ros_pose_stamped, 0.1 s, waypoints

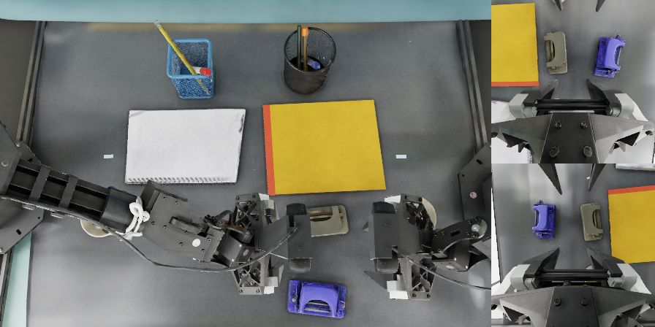R -93 -193 57, 0 50 -87, 100 -2 -1, 64. L -85 -43 38, 6 -50 -87, -100 -5 -4, 64. Camera -160 -8 785, 28 3 -96, 1 -100 -2
right_pose: {position: {x: -0.0933, y: -0.1934, z: 0.0572}, orientation: {x: -0.692, y: -0.674, z: -0.180, w: 0.184}}
right_gripper: {position: 0.0642}
left_pose: {position: {x: -0.0853, y: -0.0429, z: 0.0385}, orientation: {x: 0.695, y: -0.671, z: 0.199, w: 0.165}}
left_gripper: {position: 0.0643}

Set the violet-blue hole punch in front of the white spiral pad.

right_pose: {position: {x: -0.1476, y: -0.2065, z: 0.0716}, orientation: {x: -0.679, y: -0.662, z: -0.226, w: 0.222}}
right_gripper: {position: 0.0650}
left_pose: {position: {x: -0.1376, y: -0.0486, z: 0.0748}, orientation: {x: 0.681, y: -0.694, z: 0.167, w: 0.164}}
left_gripper: {position: 0.0650}
